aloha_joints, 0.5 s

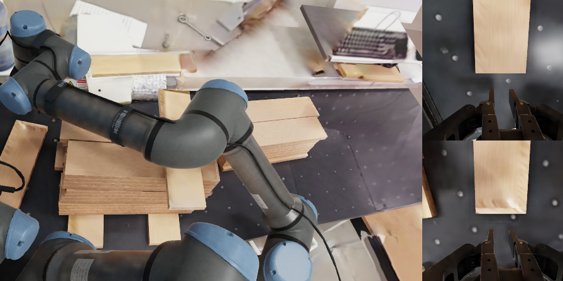R joints -40 -144 -49 -78 93 -113, 626 246 61, -5 1 -100, 31 95 0, 24. L joints -37 -56 -154 -59 88 70, 237 377 61, 5 -1 -100, -31 -95 0, 23. Camera -100 216 1007, 47 -41 -78, -27 -91 32
[-0.653, -0.972, -2.693, -1.024, 1.528, 1.219, 0.27, -0.705, -2.518, -0.858, -1.362, 1.620, -1.976, 0.27]

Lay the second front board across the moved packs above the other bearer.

[-0.662, -1.035, -2.727, -0.927, 1.527, 1.210, 0.26, -0.702, -2.531, -0.876, -1.330, 1.621, -1.972, 0.27]
